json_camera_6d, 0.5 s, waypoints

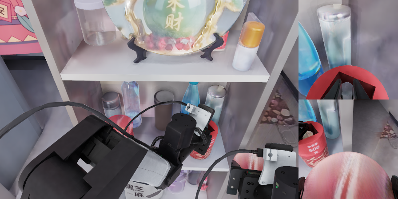R 246 159 490, 16 -28 95, 99 8 -14, 93. L 164 77 639, 60 -32 73, 79 40 -47, 13. Camera 625, -3 -74 -67
{"right": {"position": [0.246, 0.159, 0.490], "rotation": [0.035, -0.956, -0.290, 0.986, 0.080, -0.144], "gripper": 0.093}, "left": {"position": [0.164, 0.077, 0.639], "rotation": [0.142, -0.859, -0.491, 0.786, 0.400, -0.471], "gripper": 0.013}}

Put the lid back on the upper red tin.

{"right": {"position": [0.246, 0.159, 0.490], "rotation": [0.036, -0.956, -0.290, 0.986, 0.081, -0.145], "gripper": 0.083}, "left": {"position": [0.164, 0.074, 0.635], "rotation": [0.140, -0.858, -0.493, 0.786, 0.400, -0.472], "gripper": 0.028}}
